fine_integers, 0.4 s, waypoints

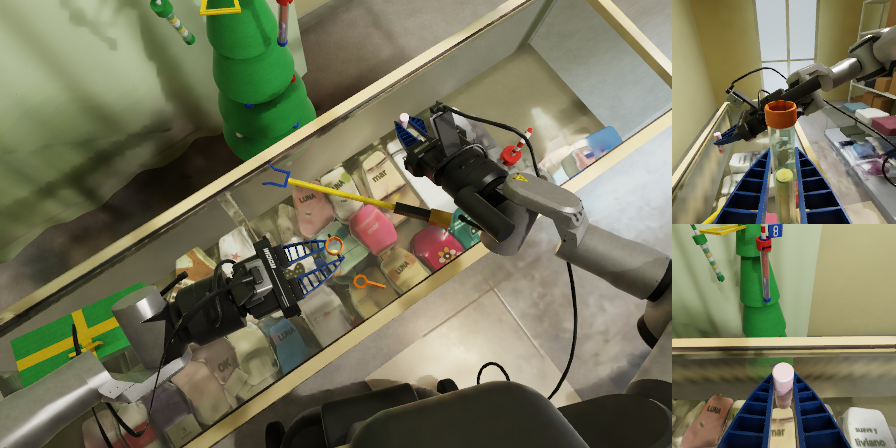R 554 -199 78, 86 31 -41, 34 -94 0, 17. L 319 1 218, 17 -98 -1, -98 -17 0, 22. Camera 186 31 910, 25 -6 -97, -25 -97 0
55398,-19853,7777,-24598,-4238,-15812,1678,31880,144,21761,13402,-11274,13358,2174

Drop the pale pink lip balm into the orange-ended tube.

55517,-19654,23585,-24498,-4382,-15981,0,31894,151,21738,13402,-11254,13365,0
